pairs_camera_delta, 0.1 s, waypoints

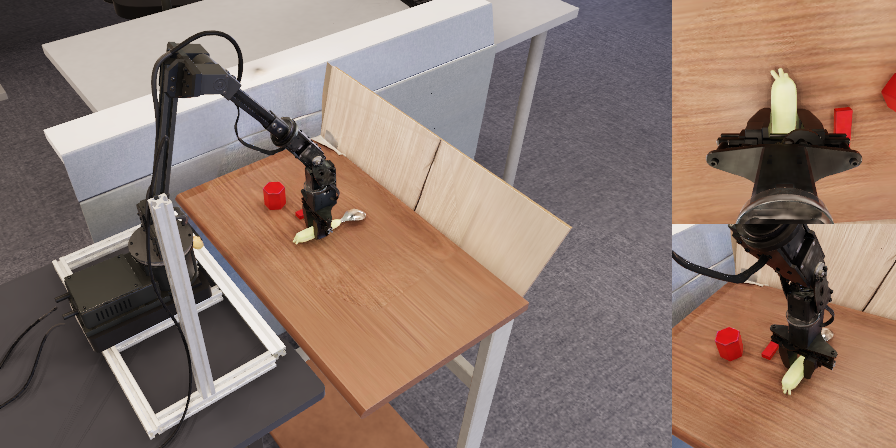R -33 6 1162, 3 74 68, -49 -58 65, 24. Camera 798, -1 -75 -67

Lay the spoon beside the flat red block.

position x=-4 y=+2 z=+4 rotation rx=-0.5 ry=-1.1 rz=+0.3 grip=-24
